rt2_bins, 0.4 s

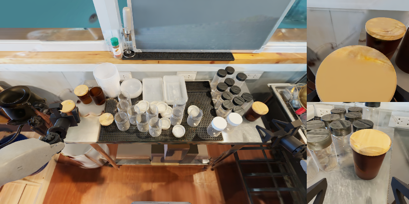R 476 -463 78, 90 32 -30, 34 -94 1, 89. L 555 487 66, 94 13 -33, 14 -99 0, 68. Base. Head 0 55. Camera 158 60 721, 57 1 -82, 1 -100 0

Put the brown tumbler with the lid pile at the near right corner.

0 124 155 139 128 127 149 1 124 103 147 127 129 106 179 128 128 128 128 128
